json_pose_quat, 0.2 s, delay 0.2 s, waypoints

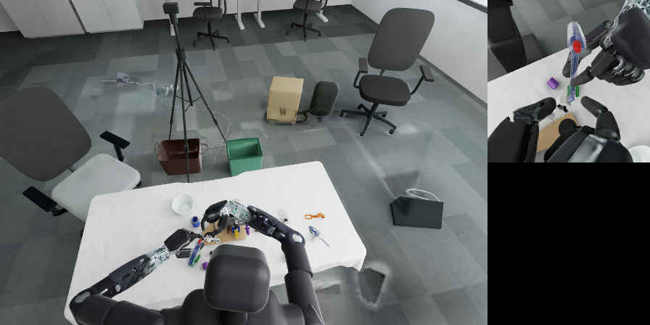R 348 99 230, -48 41 -78, 40 89 22, 32, tips 17 14 127, 21 75 147, 6 38 86, -11 34 83, -29 33 81. L 314 125 204, 28 -79 -55, 74 -18 65, 10, tips -34 18 128, -31 62 143, -11 34 84, 6 36 82, 22 39 80. Camera -67 -34 1186, 63 -3 -78, -5 -100 0
{"right": {"position": [0.348, 0.099, 0.230], "rotation": [0.286, -0.162, -0.929, -0.169], "gripper": 0.032, "thumb": [0.017, 0.014, 0.127], "index": [0.021, 0.075, 0.147], "middle": [0.006, 0.038, 0.086], "ring": [-0.011, 0.034, 0.083], "little": [-0.029, 0.033, 0.081]}, "left": {"position": [0.314, 0.125, 0.204], "rotation": [0.469, 0.765, 0.433, -0.083], "gripper": 0.010, "thumb": [-0.034, 0.018, 0.128], "index": [-0.031, 0.062, 0.143], "middle": [-0.011, 0.034, 0.084], "ring": [0.006, 0.036, 0.082], "little": [0.022, 0.039, 0.080]}}

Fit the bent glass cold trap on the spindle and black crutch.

{"right": {"position": [0.339, 0.114, 0.210], "rotation": [0.285, -0.160, -0.930, -0.168], "gripper": 0.029, "thumb": [0.017, 0.015, 0.127], "index": [0.021, 0.076, 0.147]}, "left": {"position": [0.314, 0.123, 0.204], "rotation": [0.471, 0.765, 0.431, -0.084], "gripper": 0.000}}
